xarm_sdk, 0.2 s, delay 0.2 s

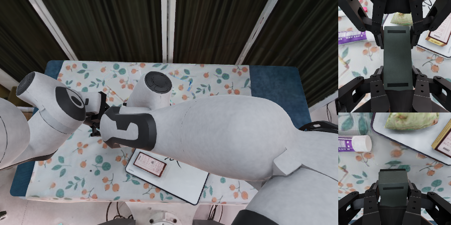R 440 139 101, -1 37 -93, -100 -2 0, 43. L 438 200 100, 1 -43 -90, -100 -2 0, 43. Camera 177 -7 853, 38 0 -92, 2 -100 1
right.set_servo_cartesian([440.4, 138.9, 101.0, 180.0, 21.7, -89.2])
right.set_gripper_position(430)
left.set_servo_cartesian([438.3, 200.1, 99.8, -179.9, -25.2, -88.9])
left.set_gripper_position(428)

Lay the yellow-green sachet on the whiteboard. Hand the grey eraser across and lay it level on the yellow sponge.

right.set_servo_cartesian([441.2, 139.8, 100.9, 180.0, 21.7, -89.2])
right.set_gripper_position(34)
left.set_servo_cartesian([437.4, 198.2, 100.1, -179.9, -25.2, -88.9])
left.set_gripper_position(717)
